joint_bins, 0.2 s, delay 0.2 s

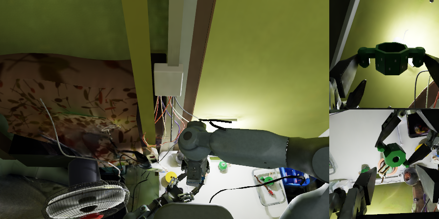R joints -101 -71 83 118 34 11 -65, 311 -60 301, 1 -10 -99, 10 99 -10, 55. L joints 88 -53 3 -128 142 3 -6, 309 -66 231, 63 -77 0, 69 57 -44, 81. Camera 15 54 1300, 49 1 -87, 2 -100 0

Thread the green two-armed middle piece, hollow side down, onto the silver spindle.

126 127 127 129 126 126 130 141 122 134 134 128 145 132 135 101
